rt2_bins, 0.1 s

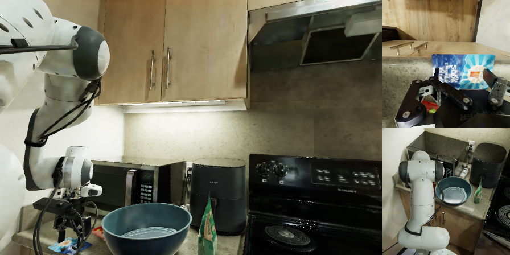R 462 341 9, 0 0 -100, -5 100 0, 88. Camera -25 -293 387, 93 37 8, 37 -93 4

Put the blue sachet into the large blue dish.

0 128 128 128 128 129 127 116
